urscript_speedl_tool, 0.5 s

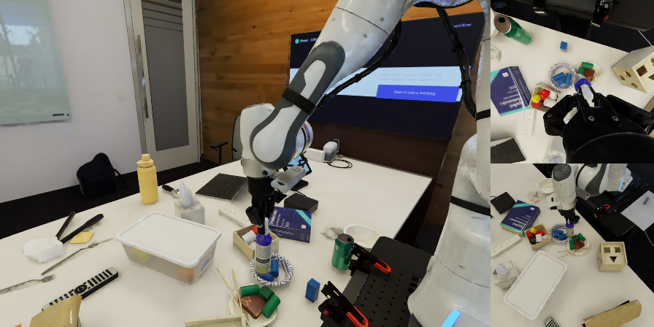R 64 404 588, 10 99 -7, -54 0 -84, 24. Camera 642, 1 34 94, 100 -3 0

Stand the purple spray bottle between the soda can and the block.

speedl(in_tool([0.084, -0.113, 0.008, -0.01, 0.01, 0.13]), a=5)
rq_move(255)
